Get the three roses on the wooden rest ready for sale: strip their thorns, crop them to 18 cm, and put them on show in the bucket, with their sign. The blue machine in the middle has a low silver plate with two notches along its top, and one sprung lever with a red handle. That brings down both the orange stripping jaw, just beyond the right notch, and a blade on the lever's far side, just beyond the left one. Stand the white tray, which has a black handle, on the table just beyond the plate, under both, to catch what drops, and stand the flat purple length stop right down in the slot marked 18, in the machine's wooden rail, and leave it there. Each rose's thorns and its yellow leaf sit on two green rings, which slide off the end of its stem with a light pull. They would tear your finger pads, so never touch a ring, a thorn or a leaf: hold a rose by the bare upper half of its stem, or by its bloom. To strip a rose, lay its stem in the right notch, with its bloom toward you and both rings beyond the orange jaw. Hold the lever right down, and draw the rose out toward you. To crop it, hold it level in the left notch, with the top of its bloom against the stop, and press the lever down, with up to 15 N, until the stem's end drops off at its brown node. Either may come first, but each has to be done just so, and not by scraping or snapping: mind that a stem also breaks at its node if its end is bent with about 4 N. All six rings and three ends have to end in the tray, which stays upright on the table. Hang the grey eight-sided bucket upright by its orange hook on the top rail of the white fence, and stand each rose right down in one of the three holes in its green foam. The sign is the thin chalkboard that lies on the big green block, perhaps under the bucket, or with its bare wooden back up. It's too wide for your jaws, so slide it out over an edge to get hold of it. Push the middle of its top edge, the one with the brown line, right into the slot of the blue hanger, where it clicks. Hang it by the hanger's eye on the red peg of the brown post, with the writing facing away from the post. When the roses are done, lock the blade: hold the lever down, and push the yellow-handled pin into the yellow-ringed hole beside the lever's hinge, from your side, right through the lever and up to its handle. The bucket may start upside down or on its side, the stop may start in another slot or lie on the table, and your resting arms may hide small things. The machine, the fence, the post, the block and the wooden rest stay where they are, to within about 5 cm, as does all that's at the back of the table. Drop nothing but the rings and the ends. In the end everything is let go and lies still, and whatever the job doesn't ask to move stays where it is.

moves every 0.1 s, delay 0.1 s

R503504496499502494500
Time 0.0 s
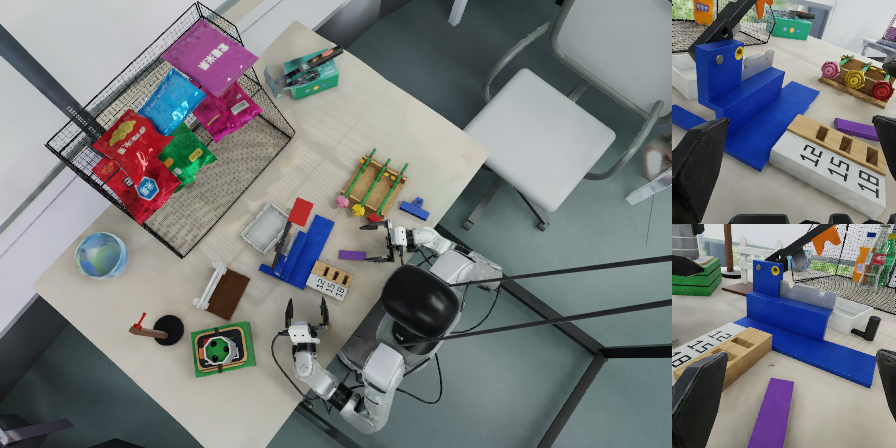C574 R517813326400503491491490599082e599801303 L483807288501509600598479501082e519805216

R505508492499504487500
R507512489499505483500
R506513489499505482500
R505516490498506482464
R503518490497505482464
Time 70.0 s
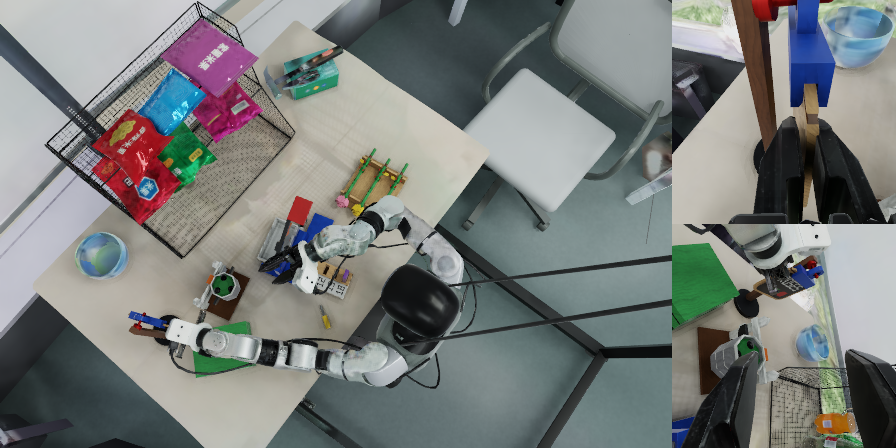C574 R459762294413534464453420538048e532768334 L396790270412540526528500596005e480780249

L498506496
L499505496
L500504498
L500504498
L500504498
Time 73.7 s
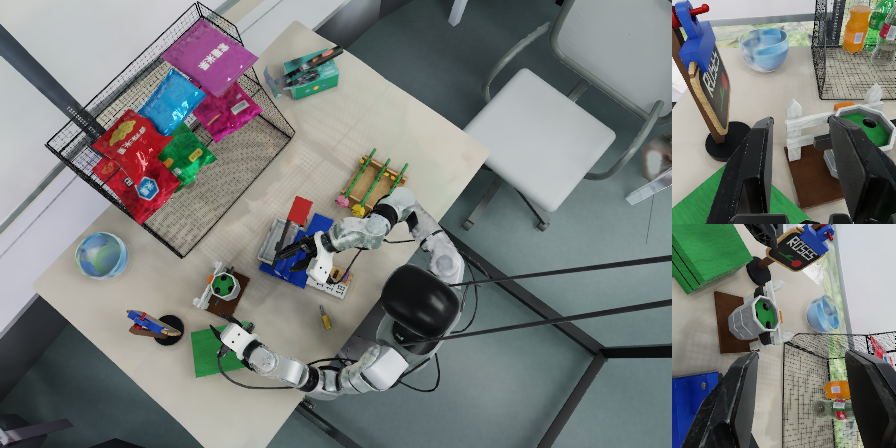C574 R471769305414544475450423538048e541768340 L430785275425525561564505577030e495801233

R522512513502503495500 L514497507504509505500
R522512513502502495500 L514496507504509505500
R524515516502503494500 L517497507503510505500
R529518523502504493500 L521497508503512506500
R521513513501502495500 L515497506503509505500
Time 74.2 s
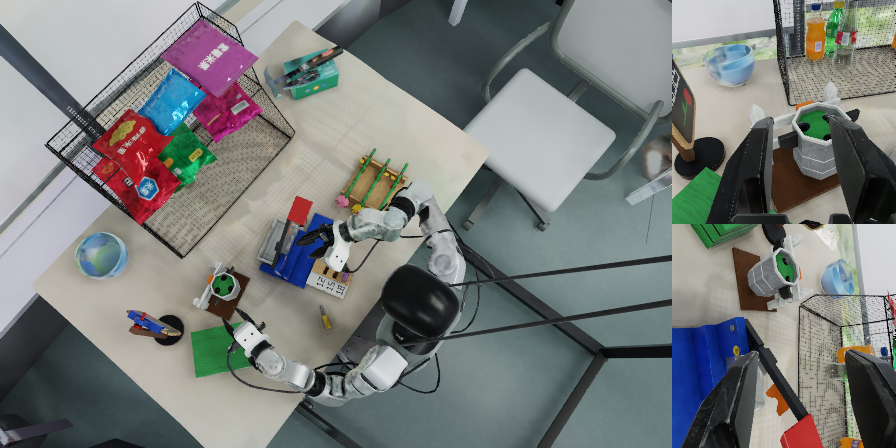C574 R482775314416552482446426539048e553769345 L438785279434517574575508565030e500804229

R521513513502502496478 L515497507503509505500
R524515514502502496478 L517498507503510505500
R529519521502503494487 L521499509503513506500
R520511512501501497500 L515498506503509505500
R519510512501501497500 L515498506503509505500
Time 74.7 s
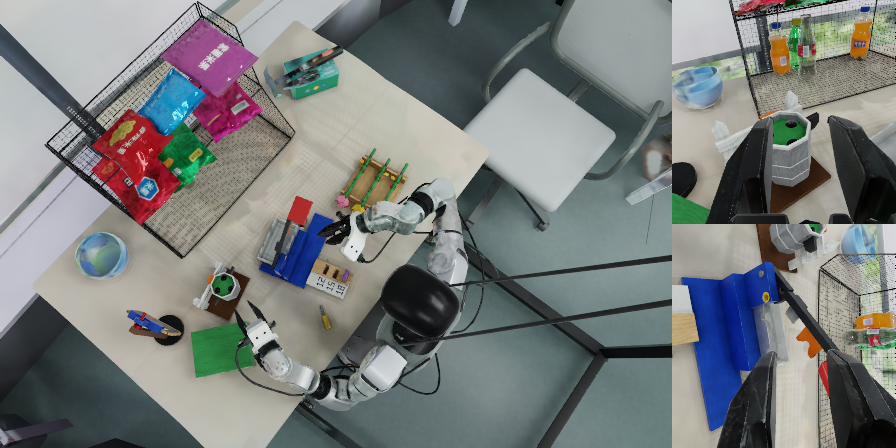C574 R492782323420558489443429540027e567771346 L446784283446510584584512552030e503805227

R523514515502501497500 L517500507503510504500
R529518521502502495500 L521500508503512505500
R519509512 L515499505502509504500
R517505512502500499500 L514500505502509504500
R521509516502502498500 L516500506502510504500
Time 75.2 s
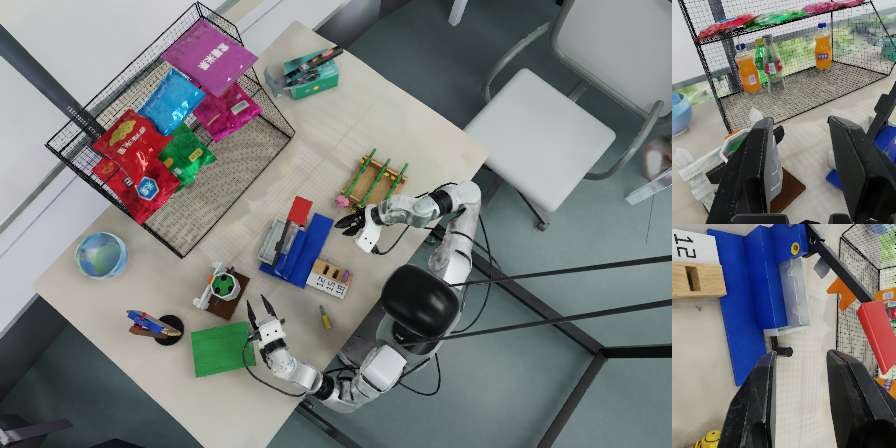C574 R502788329423563492440431539027e582770344 L454784286460504591590518539030e506806226

R528515523503504496500 L519501507503512505500
R517505515 L514501505502508503500
R516501517505501500500 L514501505502509503500
R521505521505503498500 L516501505502510504500
R529513525505505495500 L520501507503512505500
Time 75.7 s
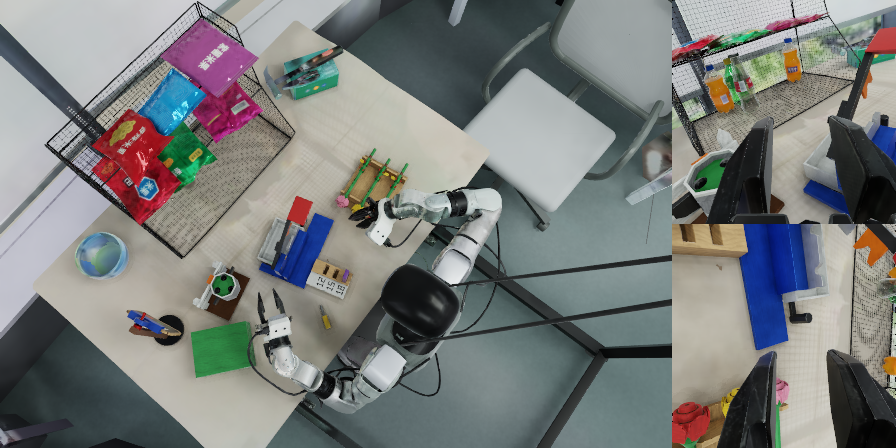C574 R513796338428569498437435542027e593770338 L462784290475500597594524524030e507807226

R519505519505503498500 L514502504502508503500
R519508519506503496500 L514502504502508503500
R523514520506505493500 L516502505502509504500
R530521524506507491500 L519502507502511505500
R522514518505504494500 L513502505501508503500
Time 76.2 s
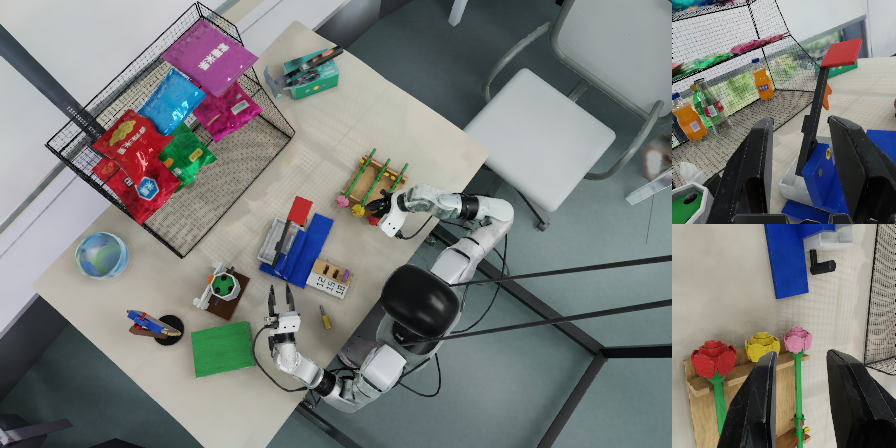C574 R524801347433574510435436542027e600773332 L470784294492496600595530509030e507807227

R521516517505504494500 L513501505502509503500
R523521517505505492500 L516501506502510504500
R529527520506507490500 L519501508503512505500
R521520515505505493500 L513501505502508503500
R521521515504505493500 L513501505502508503500
